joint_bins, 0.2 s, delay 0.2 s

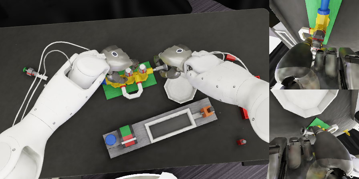R joints 98 -19 -63 65 -48 -22 10, 542 -115 43, -5 31 -95, -99 -14 0, 9, tips -44 -90 193, -43 -106 194, -28 -76 99, -8 -78 92, 10 -84 81. L joints 64 -18 14 57 -129 18 18, 524 3 71, -9 -16 -98, 81 -59 2, 30, tips -44 81 199, -43 121 200, -19 77 101, 2 79 94, 19 86 84. Camera 241 7 956, 25 -2 -97, -10 -100 0

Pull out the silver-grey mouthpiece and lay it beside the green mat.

127 127 128 127 128 128 129 0 128 128 128 128 128 128 128 128 128 128 128 128 128 128 128 128 128 128 128 128 128 128 0 128 128 128 128 128 128 128 128 128 128 128 128 128 128 128
